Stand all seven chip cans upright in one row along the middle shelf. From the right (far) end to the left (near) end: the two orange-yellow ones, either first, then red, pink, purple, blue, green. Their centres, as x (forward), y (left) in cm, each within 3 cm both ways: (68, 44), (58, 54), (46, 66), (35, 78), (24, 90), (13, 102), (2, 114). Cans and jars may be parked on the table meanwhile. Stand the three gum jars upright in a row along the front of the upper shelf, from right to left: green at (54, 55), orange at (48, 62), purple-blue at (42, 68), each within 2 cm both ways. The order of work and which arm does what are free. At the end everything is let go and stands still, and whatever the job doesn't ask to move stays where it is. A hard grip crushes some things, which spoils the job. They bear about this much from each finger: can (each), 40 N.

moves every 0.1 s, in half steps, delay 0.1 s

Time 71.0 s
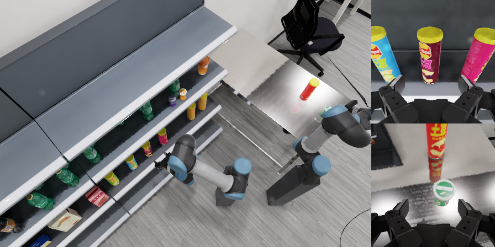C562 R773927501457575551577501564078 L445970420440550562572500570085

R543532519511474509500 L475486434
R521514509505490505500 L488492472
L496494501
L496494501
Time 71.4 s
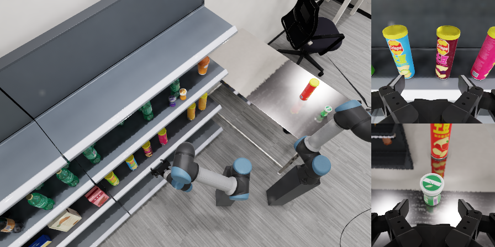C562 R778931503449570549569500572078 L442969411440550562572500570085

L498494501
L498496501
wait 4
R490522509
R480544516
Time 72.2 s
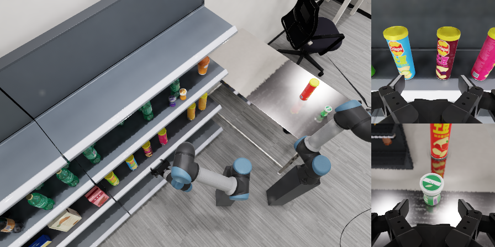C562 R778932504449570549570500572078 L442968411440550562572500570085

R466568526
R459572530
R457568533
R459558532
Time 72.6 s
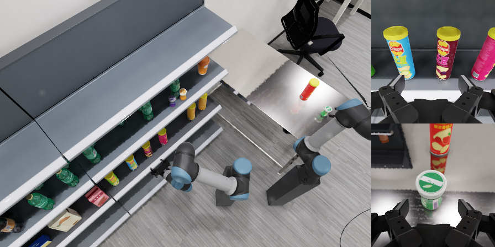C562 R772944509449571550570500572078 L442968411440550562572500570085

R468542526
R472532518
R483514507498498501460
R488506501498498501460
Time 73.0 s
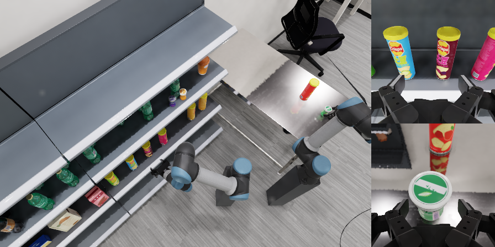C562 R768949513449571549569500572069 L442968411440550562572500570085

R494498500500498500460
R496498499500500500460
R496496499500500500460
R496496499500500500460
